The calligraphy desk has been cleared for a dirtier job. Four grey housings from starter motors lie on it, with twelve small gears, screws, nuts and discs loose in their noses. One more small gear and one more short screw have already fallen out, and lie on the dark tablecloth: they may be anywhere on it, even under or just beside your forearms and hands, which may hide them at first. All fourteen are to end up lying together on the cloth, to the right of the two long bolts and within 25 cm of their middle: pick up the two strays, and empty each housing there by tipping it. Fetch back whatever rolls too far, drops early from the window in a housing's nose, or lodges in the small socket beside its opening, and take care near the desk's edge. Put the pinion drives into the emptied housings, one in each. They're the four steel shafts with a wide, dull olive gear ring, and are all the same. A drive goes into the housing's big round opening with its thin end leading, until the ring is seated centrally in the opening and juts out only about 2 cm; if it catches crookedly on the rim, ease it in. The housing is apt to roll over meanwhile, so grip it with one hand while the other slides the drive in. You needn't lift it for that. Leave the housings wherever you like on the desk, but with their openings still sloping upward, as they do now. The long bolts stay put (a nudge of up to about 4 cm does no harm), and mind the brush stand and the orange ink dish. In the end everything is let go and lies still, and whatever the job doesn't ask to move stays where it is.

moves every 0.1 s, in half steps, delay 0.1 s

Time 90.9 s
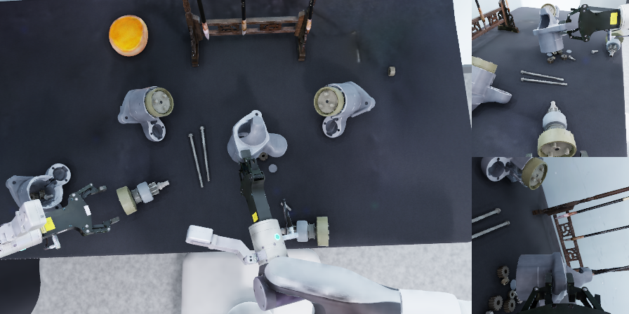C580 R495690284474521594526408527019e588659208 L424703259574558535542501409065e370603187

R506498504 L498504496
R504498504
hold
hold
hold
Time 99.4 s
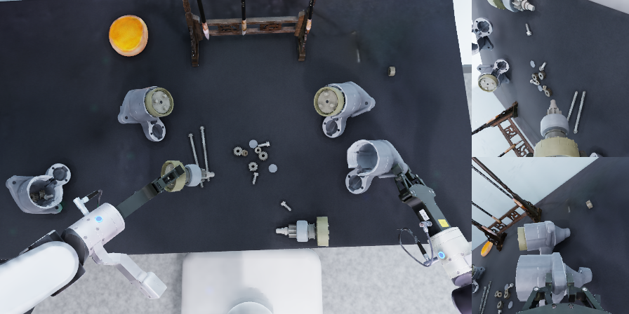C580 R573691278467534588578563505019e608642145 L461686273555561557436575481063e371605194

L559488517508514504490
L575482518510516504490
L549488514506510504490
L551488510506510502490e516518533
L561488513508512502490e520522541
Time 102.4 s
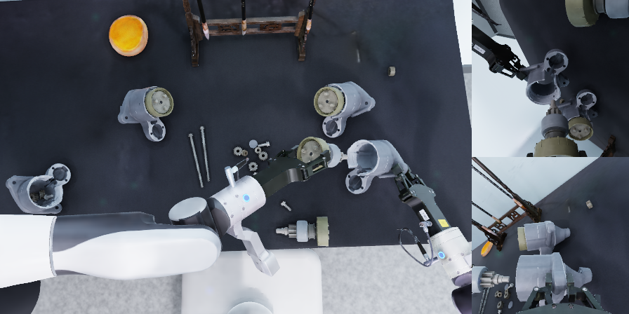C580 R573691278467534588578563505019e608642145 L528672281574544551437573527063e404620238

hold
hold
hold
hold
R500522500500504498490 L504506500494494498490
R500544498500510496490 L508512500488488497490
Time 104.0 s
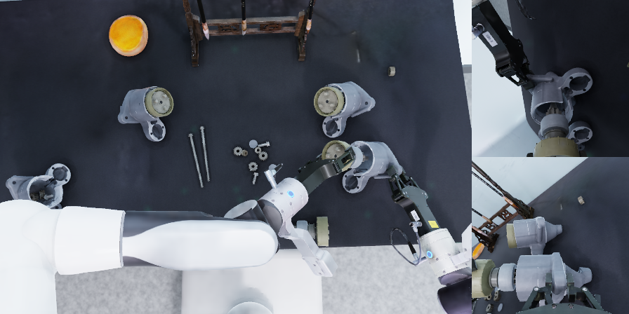C580 R573698278471534590579562502019e605646146 L543687282564555554437578494063e424632241

L522518497
L518516497
L520518499
L522518497
L518514495
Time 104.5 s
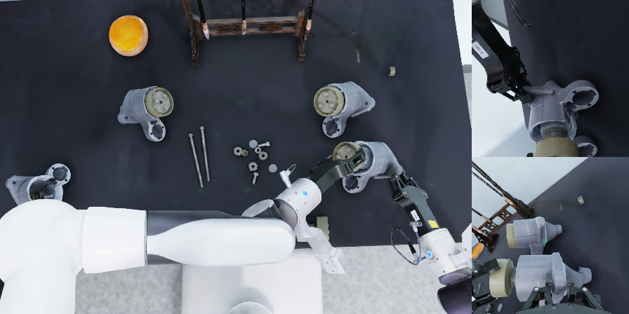C580 R573698278472534590579562502019e605646146 L549692283563555554437578494063e431635241

L512508495
L510508496
L512508497
L512510497
L512508497
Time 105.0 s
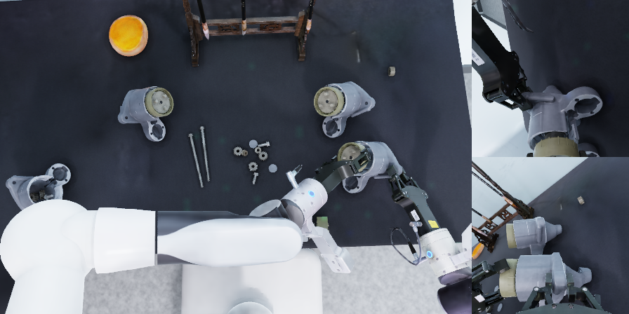C580 R573698278472534590579562502019e605646146 L552694283563555554437578494063e434637241

L510508498
L508506496
L502506496
L500506496
L500506496
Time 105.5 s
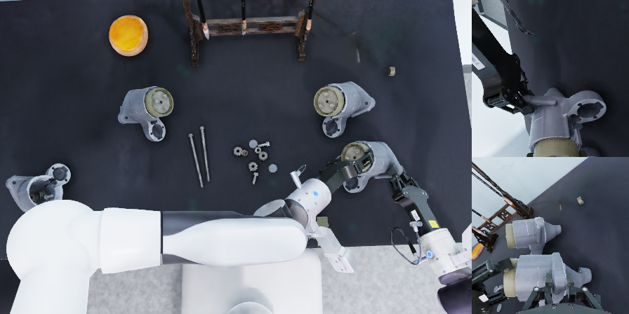C580 R574698278472534590579562502019e605646146 L553694283564555554438578495063e435637241

L500506496
L500506496
L500504498
L500504498
L500504498500500500514
L500504498500500500508
L500504498500500500506
L498506496
L498506498
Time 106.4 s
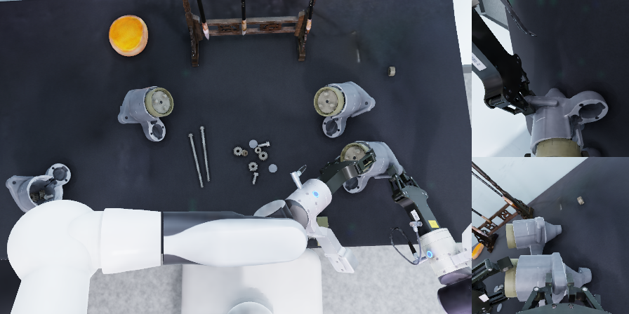C580 R573698278472534590579562502019e605646146 L554694283564554554438578495068e435638241

L498504498
hold
R500500500500500500522
R500500500500500500522
R500500500500500500518
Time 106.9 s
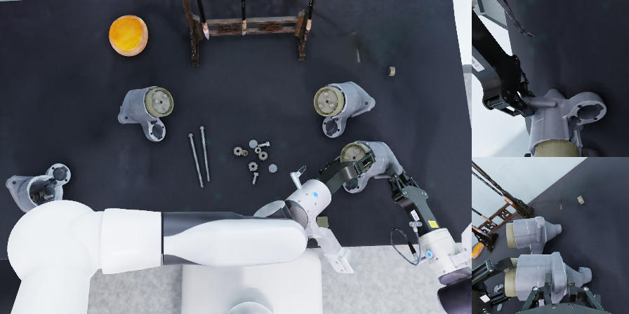C580 R573698278471534590579562502029e605646146 L554695282564555554438578495069e435638241

hold
hold
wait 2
L483486489
L469474475
R507488484 L451466482498498492461
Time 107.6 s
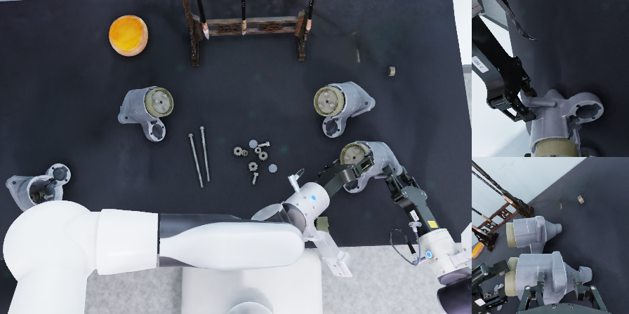C580 R573698278471534590579562502040e605645145 L552693280564555554438578495069e433637240

R512478467 L442464493495494484461
R509484470 L450476500495492488474
R511470473496500498494 L459486512493492484492
R515446475496500496494 L457486526493490474500
R513450477496498496500 L457496528493490478500
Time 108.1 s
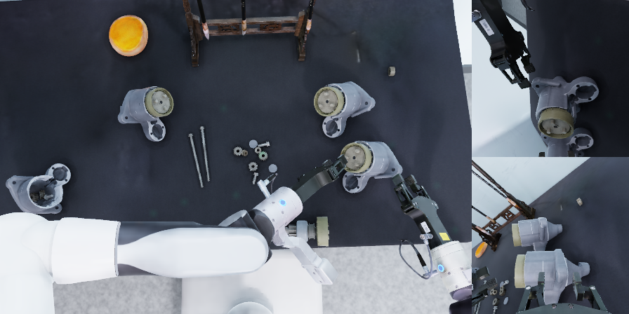C580 R576691272472535589579561501037e607639141 L540685280569547555450586489030e419637237

R506460508492498494500 L463500522493492482500
R504458540490498490500 L465494524493492480500
R499444556492494490500 L461496526491492478500
R500458538496496494500 L473498519495494486500
R498476546496496490500 L471500521495492488500
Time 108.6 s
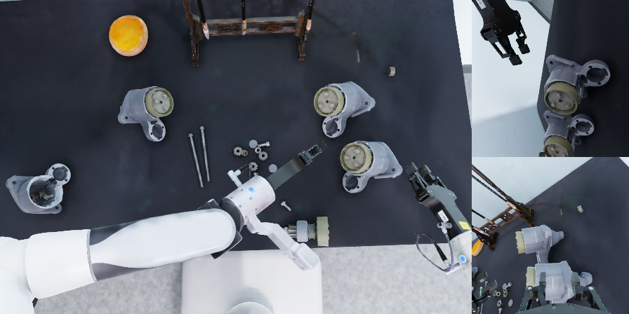C580 R578680277473544586582557497034e613634145 L532684285573537557468593481030e409641229

R495494562489494487500 L469494524493492482500
R494486578489492485500 L459496528493490480500
R497488554494494490500 L473498519495494486500
R499492554495494488500 L471500517495494486500
R497512562489494485500 L465494522495490480500
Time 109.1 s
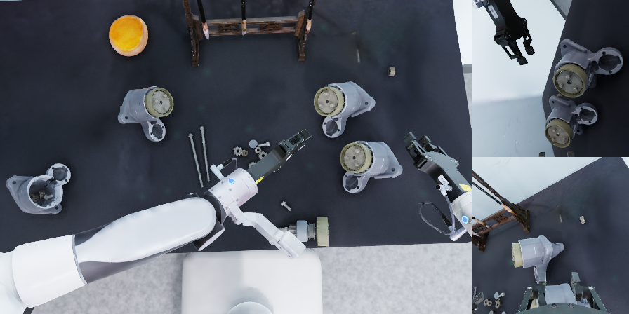C580 R577680290474554580587549496034e620633163 L525682290575529560484595475030e404643224

R500504576491494482500e494528590 L457498524493488480500
R499494558497496488500 L471500515495494488500
R497498558497496488500 L469500516495492488500
R501518564491494482500 L461494518495488482500
R500514576493494482500 L455498520493488480500
